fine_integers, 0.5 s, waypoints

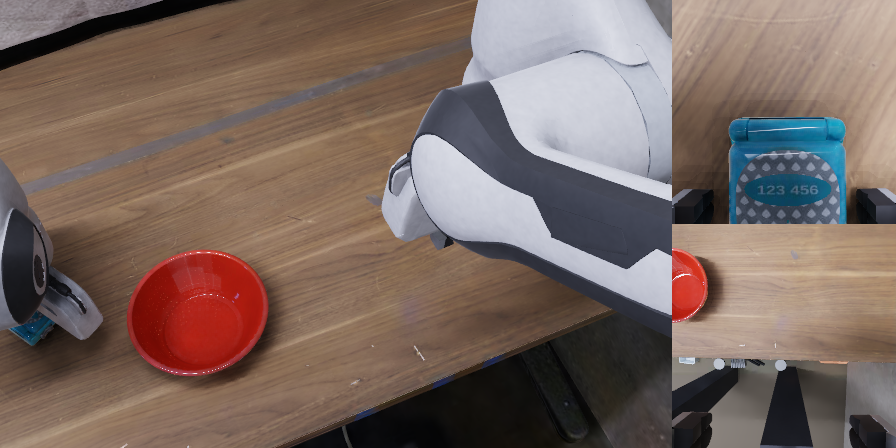R 321 -248 303, -4 2 -100, 0 -100 -2, 77. L 574 180 18, 0 0 -100, 84 54 0, 78. Camera 22 29 883, 50 -22 -84, -40 -92 0
32067,-24801,30281,-31187,22,606,7750,57426,17976,1770,-15112,-27529,-78,7800

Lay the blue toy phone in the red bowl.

32065,-24802,30279,-31187,22,607,7747,57590,18034,1769,-15156,-27535,-62,7267
